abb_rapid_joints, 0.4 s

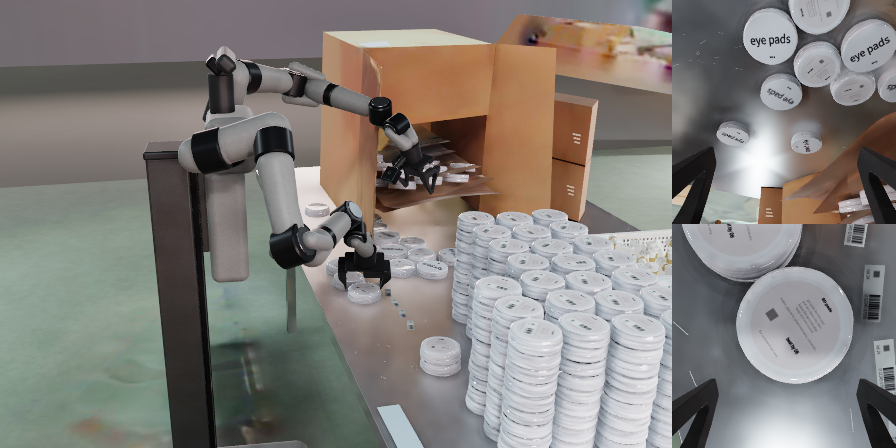R joints -16 41 -56 -127 -15 60 -47, 330 -6 58, 4 38 -92, 99 -14 -1, 89. L joints -70 47 -66 -100 -33 -7 -76, 513 149 275, 29 18 -94, -57 82 -1, 89. Camera -7 -1744 876, 14 93 -34, 99 -15 0
T_ROB_R: MoveAbsJ [-15.8,41.1,-55.9,-127.2,-15.4,60.2,-47.0], vmax, fine, tool0;
T_ROB_R: g_MoveTo 89.0;
T_ROB_L: MoveAbsJ [-70.4,47.1,-66.3,-99.9,-33.4,-7.1,-75.9], vmax, fine, tool0;
T_ROB_L: g_MoveTo 89.2;

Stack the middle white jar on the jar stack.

T_ROB_R: MoveAbsJ [-15.5,41.1,-56.1,-127.2,-15.6,60.6,-46.5], vmax, fine, tool0;
T_ROB_R: g_MoveTo 90.0;
T_ROB_L: g_MoveTo 90.0;
